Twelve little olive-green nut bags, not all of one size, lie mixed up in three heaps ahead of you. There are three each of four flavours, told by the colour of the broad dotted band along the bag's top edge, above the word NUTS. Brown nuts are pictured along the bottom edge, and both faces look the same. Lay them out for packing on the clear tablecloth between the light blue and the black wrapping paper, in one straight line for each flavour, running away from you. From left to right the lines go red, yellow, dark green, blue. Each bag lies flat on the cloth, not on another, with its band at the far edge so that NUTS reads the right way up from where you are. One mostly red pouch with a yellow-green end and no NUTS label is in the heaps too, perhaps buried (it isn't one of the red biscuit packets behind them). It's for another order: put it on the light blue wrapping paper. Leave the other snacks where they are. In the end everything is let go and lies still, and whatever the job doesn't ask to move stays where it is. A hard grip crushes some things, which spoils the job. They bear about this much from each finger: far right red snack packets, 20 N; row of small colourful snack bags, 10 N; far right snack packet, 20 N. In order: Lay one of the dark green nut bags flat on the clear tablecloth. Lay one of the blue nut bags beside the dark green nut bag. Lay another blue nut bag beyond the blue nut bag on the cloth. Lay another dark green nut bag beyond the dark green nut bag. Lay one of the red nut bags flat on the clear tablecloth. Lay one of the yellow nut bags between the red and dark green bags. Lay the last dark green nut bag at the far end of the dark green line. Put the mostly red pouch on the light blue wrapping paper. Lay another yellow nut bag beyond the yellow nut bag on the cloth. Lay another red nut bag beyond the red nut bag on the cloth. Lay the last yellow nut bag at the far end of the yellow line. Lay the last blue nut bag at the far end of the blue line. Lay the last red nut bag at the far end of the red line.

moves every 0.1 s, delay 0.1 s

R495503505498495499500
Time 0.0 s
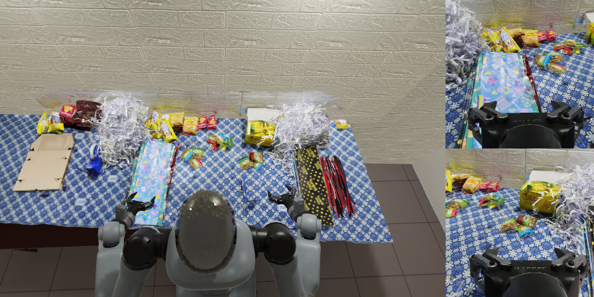C561 R571789354478558578597502526102e569750208 L401790347518562576597500477102e405740200

R491506511497490498500
R488507516497485497493
R487509517496483496493e563491535
R486511520496483495495e566486541
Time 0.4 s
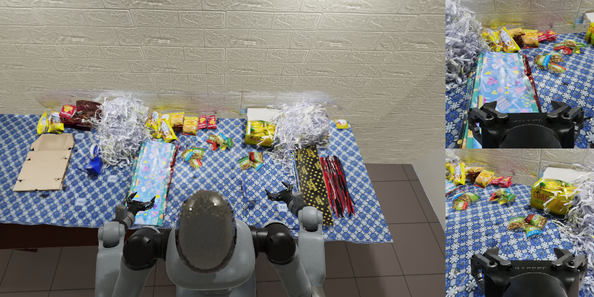C561 R567791358468562572592501540099e582751215 L401790347518562576597500477102e405740200

R484513521497482495500
R483513522497482495500
R484512523498483494500
R484512523499483492500e545479557
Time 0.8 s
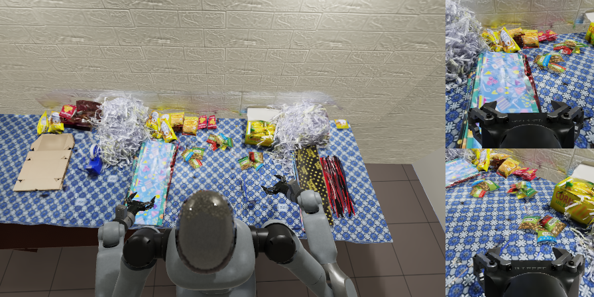C561 R560796367456567559579498562096e605746233 L401790347518562576597500477102e405740200

R483512523499483491500e542473561
R484513522498484489500
R484512523498486488500
R485512523499486487500
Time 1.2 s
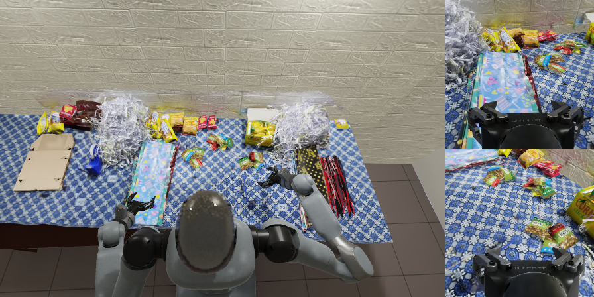C561 R553801376453574547562490578096e620739256 L401790347518562576597500477102e405740200

R484511523499486487500e506495559
R484510524499488487500e497506557
R484509525499488486500
R481509525498489487500
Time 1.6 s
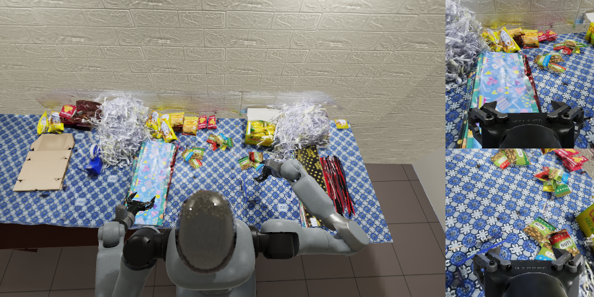C561 R547806385461584536543482588096e622739279 L401790347518562576597500477102e405740200

R480509525498489487500
R482508523498490486500
R483508521497491486500
R480508519496492487500e462523546
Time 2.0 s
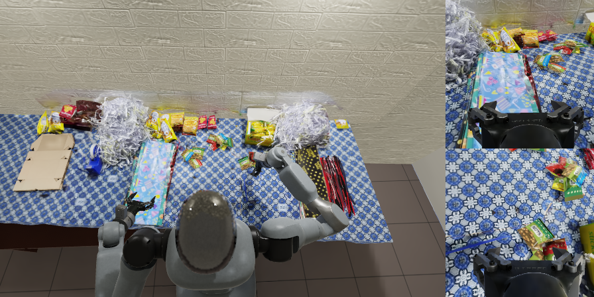C561 R542811393474593528524478595096e612749299 L401790347518562576597500477102e405740200

R482505519496491487500
R489505516496490485500
R489505514496490485500
R490505511495490485500e484471547
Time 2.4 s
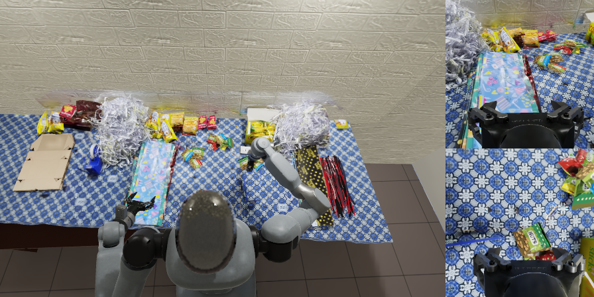C561 R536814400491598519508482598096e601751317 L401790347518562576597500477102e405740200

R493505511495491485500e486462548
R497503512495491484500
R498503510496492486500
R499501508498495490500
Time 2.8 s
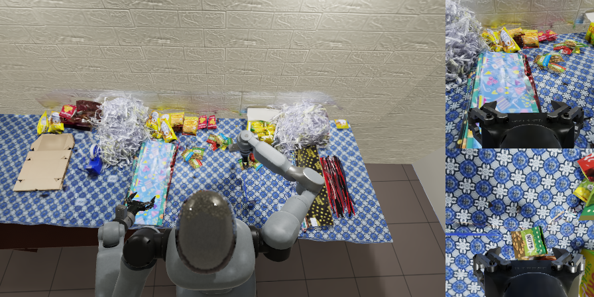C561 R533816403508599511491490599096e594738335 L401790347518562576597500477102e405740200

R500502504496496490500
R499502504495495489500
R499500507497495490500
R500501506497495491500
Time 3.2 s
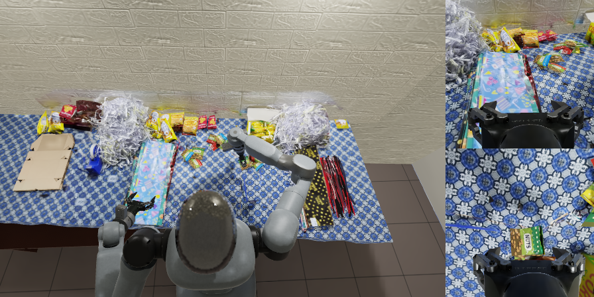C561 R532817404521598506483498599096e586727346 L401790347518562576597500477102e405740200

R500501505496495491500e475477519
R499501505497496493500
R501500506499498496500
R502500502e496494503
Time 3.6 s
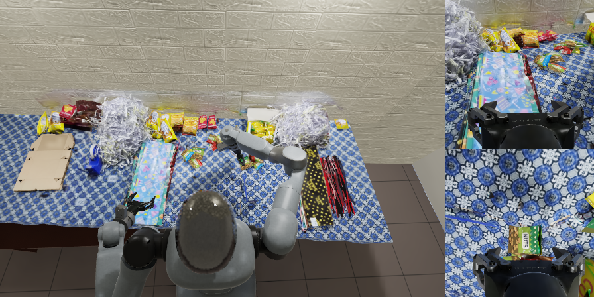C561 R531818406530595503477504597096e578720353 L401790347518562576597500477102e405740200

hold
hold
hold
hold
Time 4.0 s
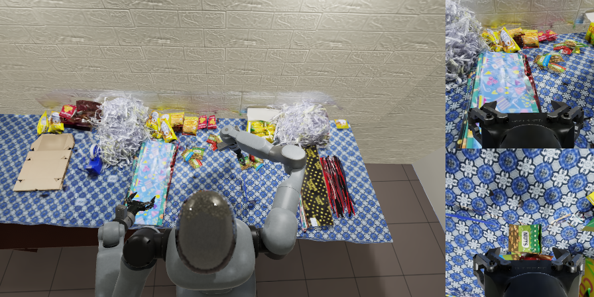C561 R532818406531595502477505597096e578719353 L401790347518562576597500477102e405740200

R503512500499500504500
R507524500499500507500
R513530498498502508500
R511530498497502508500e512507492
R508525499498501505495e505502497
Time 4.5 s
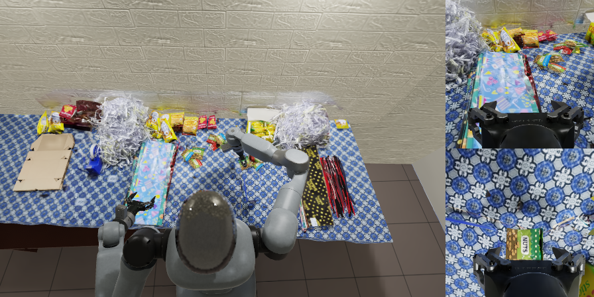C561 R533826406521598501477504597096e581723350 L401790347518562576597500477102e405740200

R511520501500500500495
R506515499500500500494
R504513498499500500494
R502508499499500500494
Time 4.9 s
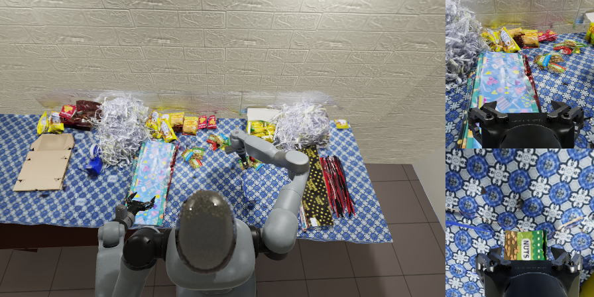C561 R536834406518598500477504597090e582725350 L401790347518562576597500477102e405740200

R501504499500500500494e497493503
R500502499500500500494e498492503
R502499501500500499494
R500499500500500500494
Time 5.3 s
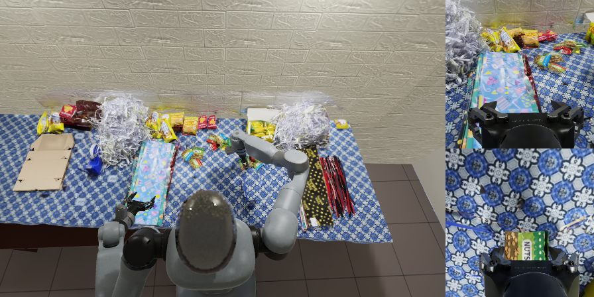C561 R536835406518598500477504597082e581724350 L401790347518562576597500477102e405740200

R500500500500500500494
R501500500500500500495
R501500500500500500495
R501500500500500500507
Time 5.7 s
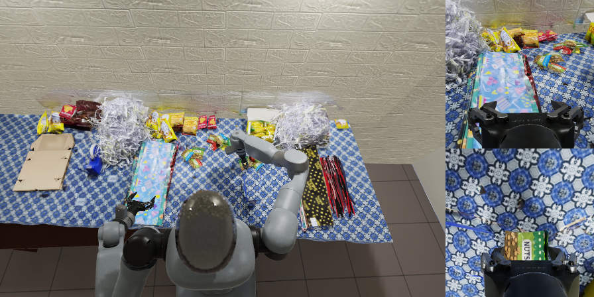C561 R536835406518598500477504597080e581724350 L401790347518562576597500477102e405740200

hold
hold
hold
R499493500
R498485500
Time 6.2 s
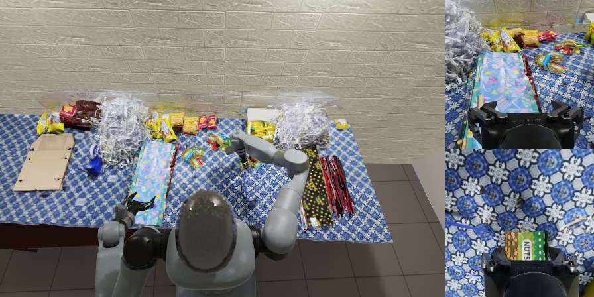C561 R536835406518598500477504597080e581723350 L401790347518562576597500477102e405740200

R497475501
R498470500
R498466501
R498466501e504471504
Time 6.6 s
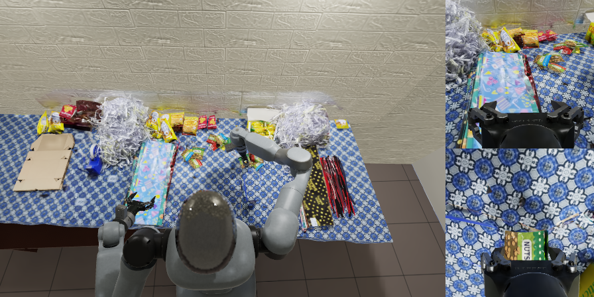C561 R536825406519598500477505597080e583718351 L401790347518562576597500477102e405740200

R498479502e501478504
R502492503
hold
hold
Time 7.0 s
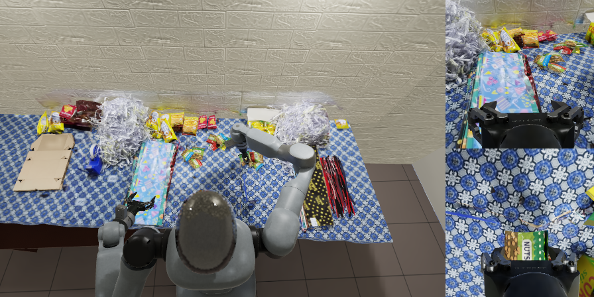C561 R536818407518598500477504597080e585712351 L401790347518562576597500477102e405740200

hold
R493498486500501503500
R487496472499501507500
R488497475499500507500
R488499476500500507500
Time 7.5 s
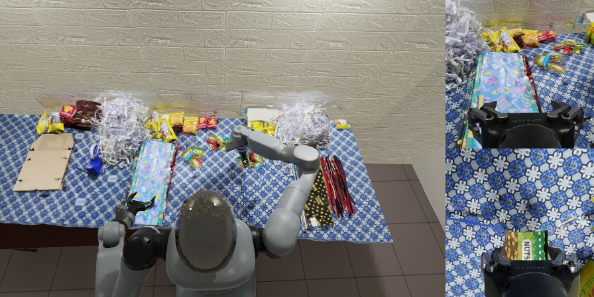C561 R533817400513599500478503597080e589712349 L401790347518562576597500477102e405740200

R485501470500501508500e518498489
R483502464499501509500e520499487
R491500477499500505500
R490500477499500506500
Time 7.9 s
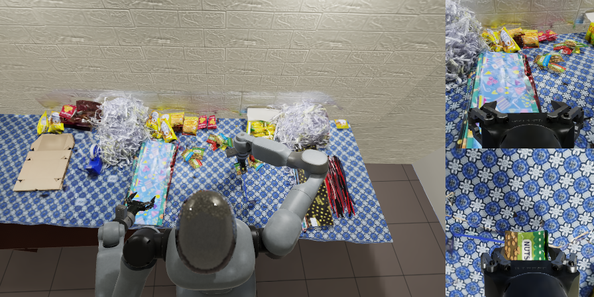C561 R527818389502600499479501598080e596712344 L401790347518562576597500477102e405740200

R486501472499501508500
R484503464499501509500
R489501477499501506500
R492500477499501505500
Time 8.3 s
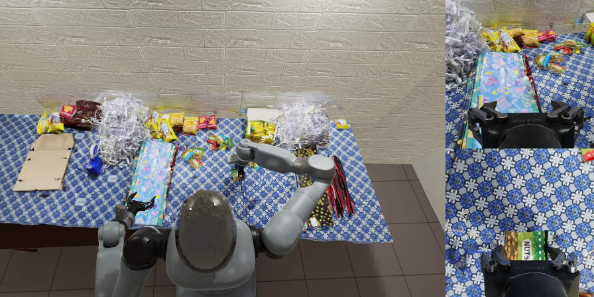C561 R521818379491600498481500598080e602713339 L401790347518562576597500477102e405740200

R488500474500501507500
R487502465499501508500
R491501476499501505500
R491502475499500505500
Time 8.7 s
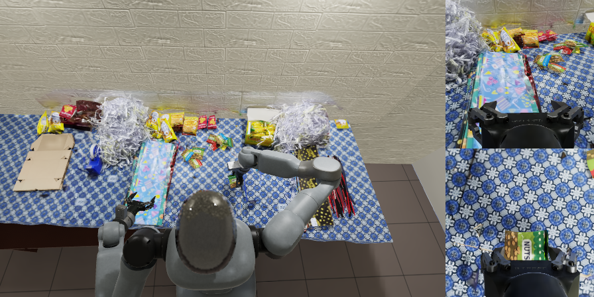C561 R516818369482598498483499599080e606711335 L401790347518562576597500477102e405740200

R487501472499501508500
R484502463498502509500
R490501476499501506500
R489500475498501506500
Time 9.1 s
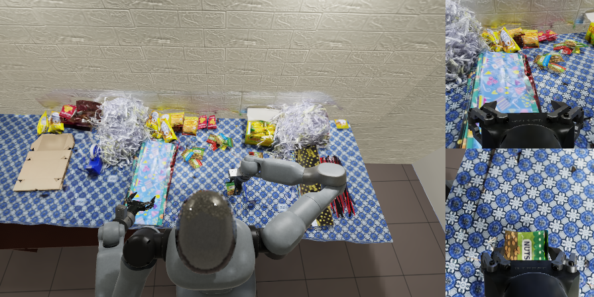C561 R511819358473596498485498599080e611713330 L401790347518562576597500477102e405740200

R486501472498502508500e508504489
R483502463497502508500e509505487
R491502476498501505500
R491504476497503500500
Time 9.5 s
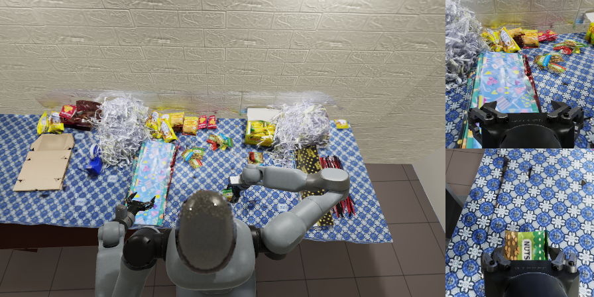C561 R506819348463593496488499599080e613715326 L401790347518562576597500477102e405740200

R488507473497506497500
R486507469497503497500
R494513480498501493500
R496517487499502491500e454473544
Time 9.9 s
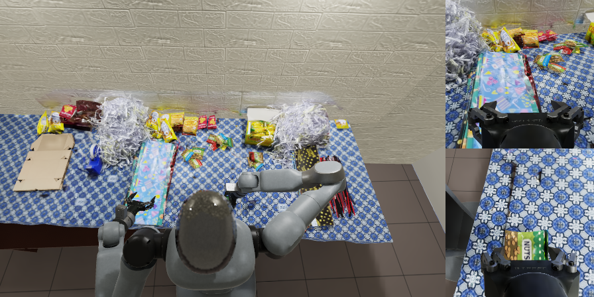C561 R501822338466594495496504600080e607710334 L401790347518562576597500477102e405740200

R497516492500500491500e456479538
R500514496500499494500
R500513500
R500512499e483494511
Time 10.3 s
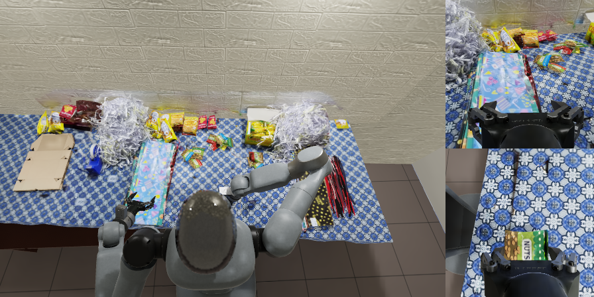C561 R500828335475597494498506600080e594703346 L401790347518562576597500477102e405740200

R499510498500500499500e479489513
R501505501
R500504501
R499505501e484489509
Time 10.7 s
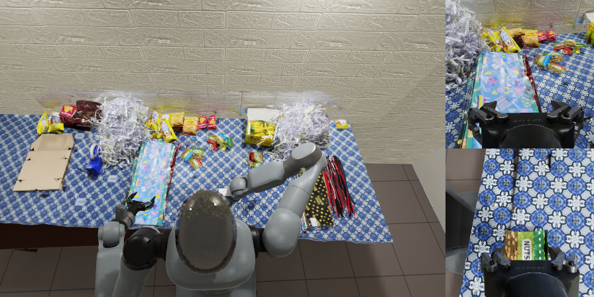C561 R500832334476597494499506600080e589701350 L401790347518562576597500477102e405740200

R499506501e479485511
R501506502
R501506502
R500503501500500500514e482488508
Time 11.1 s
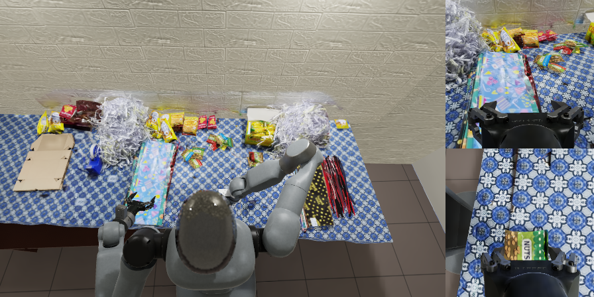C561 R500834335476597494499506600080e583698352 L401790347518562576597500477102e405740200

R499502500500500500513e477483509
R501500502501499499510
R501500501
hold
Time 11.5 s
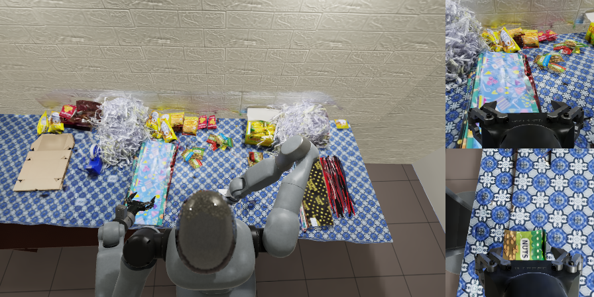C561 R500834335476597494499506600092e579694355 L401790347518562576597500477102e405740200

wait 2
R500496501
R502492501
R504485501e494477500
R505481501e493470498
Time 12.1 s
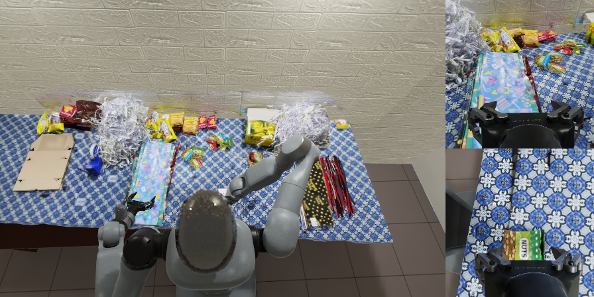C561 R500832335476597494499506600092e579691354 L401790347518562576597500477102e405740200

R503471510
R501464516
R499470529502503500500
R498479534502506500500e496473493
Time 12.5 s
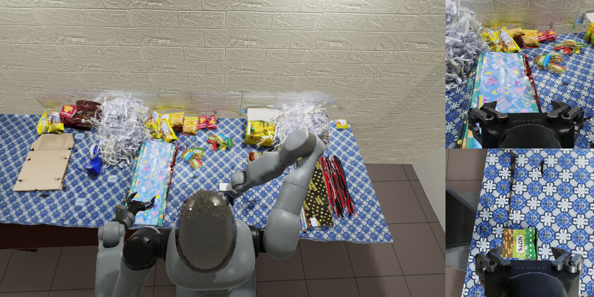C561 R502821339476597494499506600092e578679352 L401790347518562576597500477102e405740200

R498484536502507500500e492476495
R500491525502503500500
R500496525502504500495
R500498531501507499495e492493501
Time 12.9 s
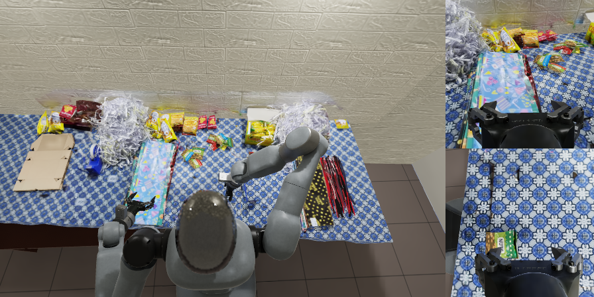C561 R501816350476597497506504600092e577671350 L401790347518562576597500477102e405740200

R499497540502508499494e490493501
R499498528502504500494
R500499526502505500494
R500498531502507500500
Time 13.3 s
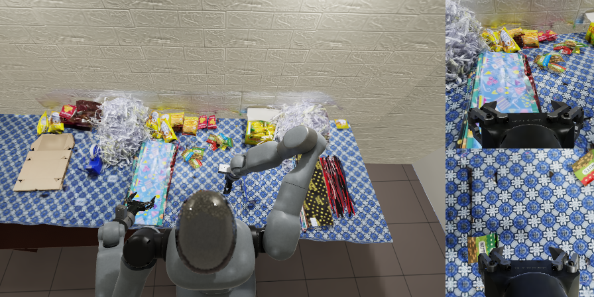C561 R502815362477597501515502599084e574670351 L401790347518562576597500477102e405740200

R499498539502508500500e492499502
R498499525501505500500e490497502
R499498527502505500500
R499498532501507500500
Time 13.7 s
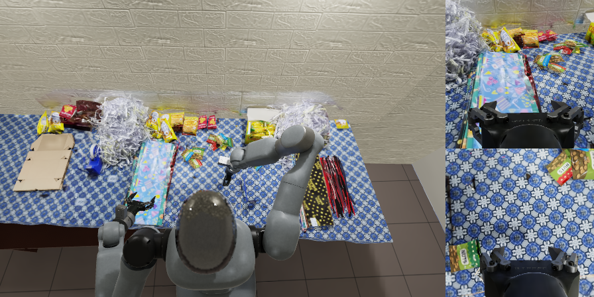C561 R502814374477597505524500597082e572670351 L401790347518562576597500477102e405740200

R499497540502508500500
R498498525502505500500
R499499525501505500500
R498499530501506501500
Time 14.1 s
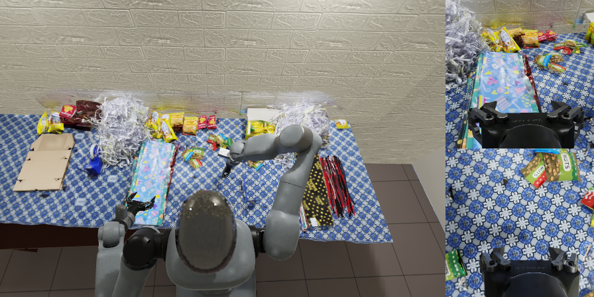C561 R502813386478597509532499595082e571671352 L401790347518562576597500477102e405740200

R498497540502508501500
R499498525501505500500
R498499525502505501500
R498499530502506501500
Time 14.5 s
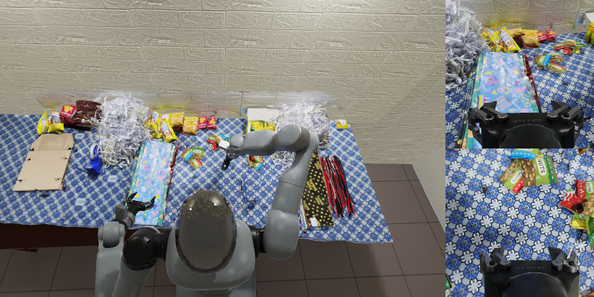C561 R502812398478597513540497592082e569672353 L401790347518562576597500477102e405740200

R499498538502508501500e490506505
R498498526501505501500
R499499526501505500500
R499499531501507501500
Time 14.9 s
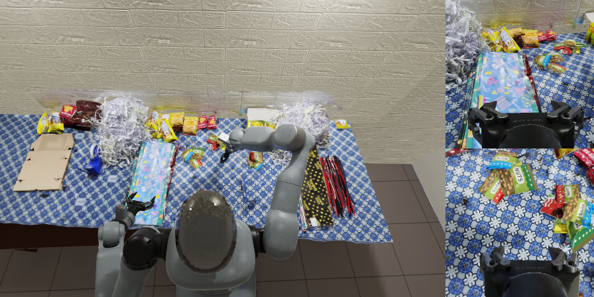C561 R502811409478596516548496588082e567675355 L401790347518562576597500477102e405740200

R498498538502507501500
R499498525502505501500
R498498525502506501500
R498499531501508502500
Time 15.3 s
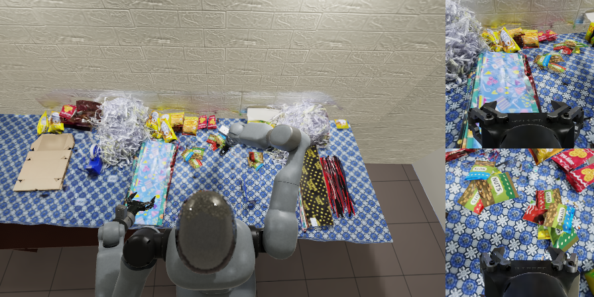C561 R502811421479596520555495583082e564678357 L401790347518562576597500477102e405740200

R499498533502507501500
R499498529502508501500
R498498525502508502500
R498499521502507502500
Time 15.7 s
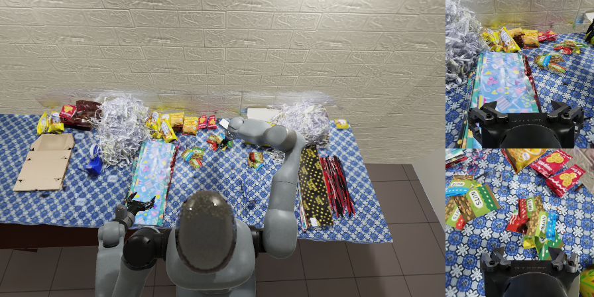C561 R502810433480595525564494576082e562682358 L401790347518562576597500477102e405740200

R499500517502507502500
R498500513502507502500
R499500510501506502500
R499500508501505502500
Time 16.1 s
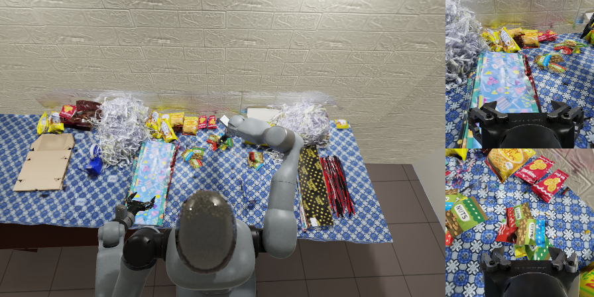C561 R502810439480593529572493570082e561684359 L401790347518562576597500477102e405740200

R500500508501504501500
R500500506500504501500e496500501
R500500506501504501500
R500500506501503501500
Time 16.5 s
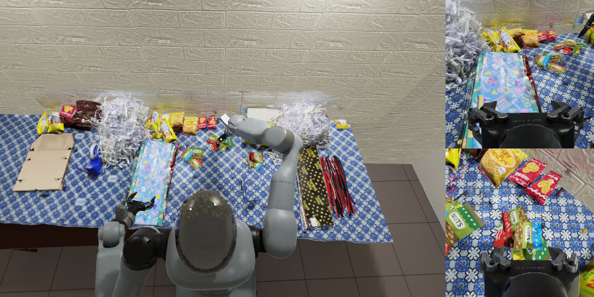C561 R502809442480593532576494565082e561685359 L401790347518562576597500477102e405740200

R500499506501503501500
R500500504
hold
hold
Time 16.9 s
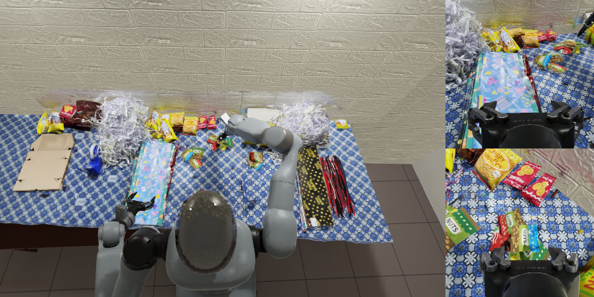C561 R503809444481592533578494563082e560686359 L401790347518562576597500477102e405740200

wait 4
R497511505
R495523509
R493530508
R494530509
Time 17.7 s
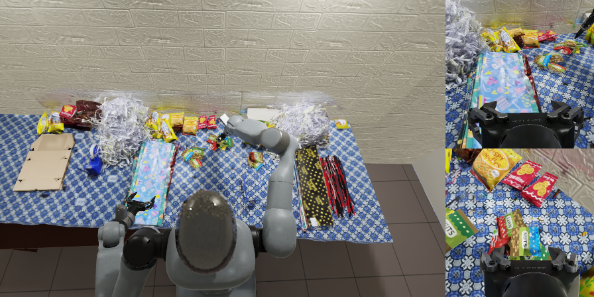C561 R500816447480592533578494562082e557692361 L401790347518562576597500477102e405740200

R496525509500499500495
R497521508500499500495e492525501
R499515507500500499495
R496511504500501500495
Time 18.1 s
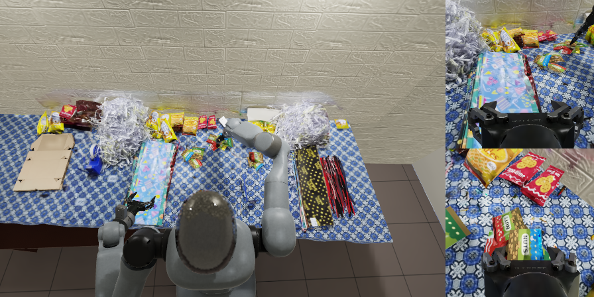C561 R499824449480592533578494563078e553701362 L401790347518562576597500477102e405740200

R497505502500500500495
R499502500500500500495
R500500500500500500495
R499500500500500500495
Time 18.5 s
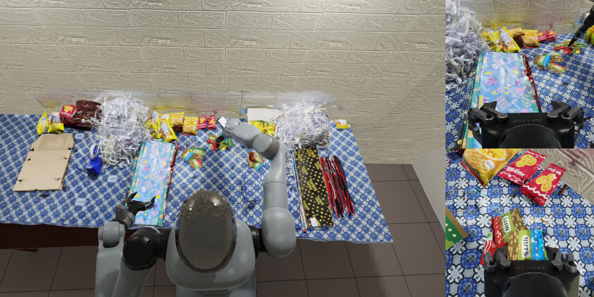C561 R499826450480592533578494562072e552704362 L401790347518562576597500477102e405740200

R499500499500499500495
R500500499500499500495
R500500500500500500495
R501500500500500500495
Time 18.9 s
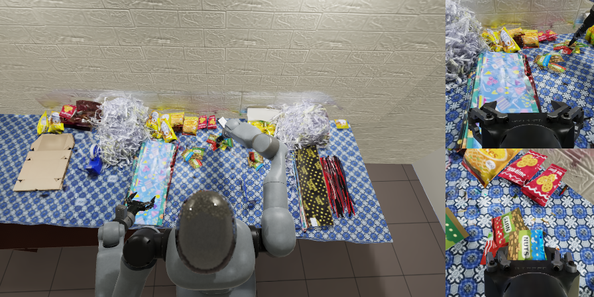C561 R498826450480592533578495563067e552704362 L401790347518562576597500477102e405740200

R501500500500500500495
R500500500500500500508
hold
hold
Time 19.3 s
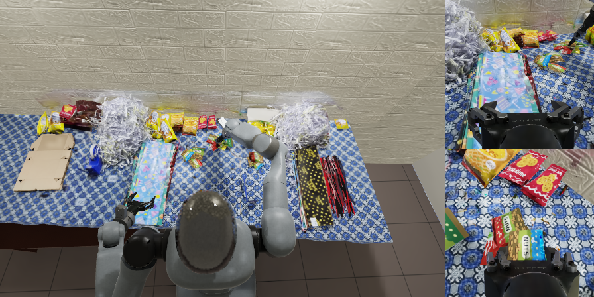C561 R498826450480592533578495563066e552703362 L401790347518562576597500477102e405740200

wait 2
R502491498
R503482496
R503470498
R500463499
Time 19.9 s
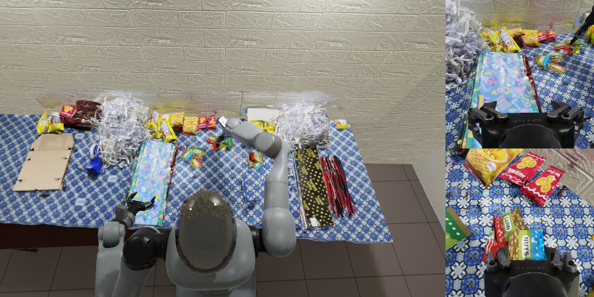C561 R499822449480592533578494563066e554700362 L401790347518562576597500477102e405740200

R498475501
R498490501e506498499
R500500498e505504500
hold
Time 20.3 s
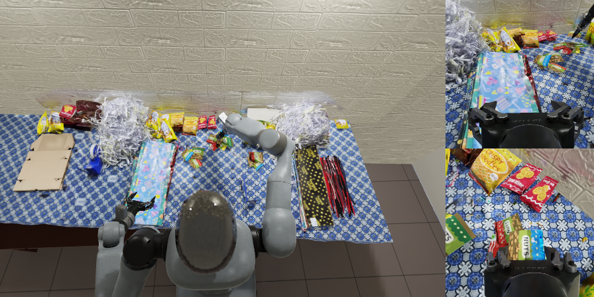C561 R499814449480592533578494563066e557694361 L401790347518562576597500477102e405740200

hold
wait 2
R504501486500497500500
R509502471499494500500
R508502475499495500500
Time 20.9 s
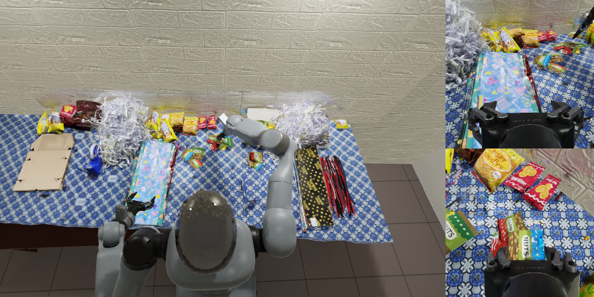C561 R500814446479592533576495565066e560693360 L401790347518562576597500477102e405740200

R508501475499495500500
R509501470500493500500
R513502465499493500500
R512502463499493500500
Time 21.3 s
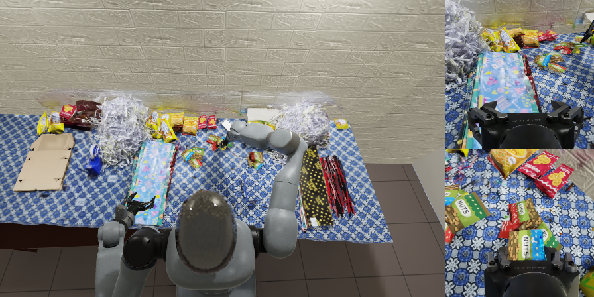C561 R503815434476592530570495571066e567688358 L401790347518562576597500477102e405740200

R511501463499492500500
R511501463499492500500
R512501463499493501500
R512502463500493501500
